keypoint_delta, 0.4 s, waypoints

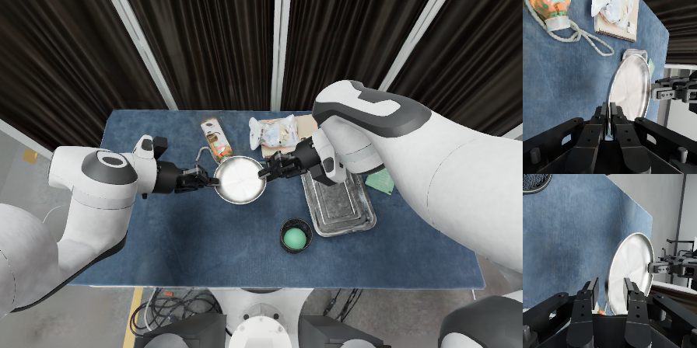R 7 674 276, -79 59 -18, -58 -81 -9, 30. L -139 668 253, 75 65 14, 64 -76 11, 3. Camera 854, -2 92 38, 100 2 0

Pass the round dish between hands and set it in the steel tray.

R497506498483476503517524508 L500500500497503500503497501
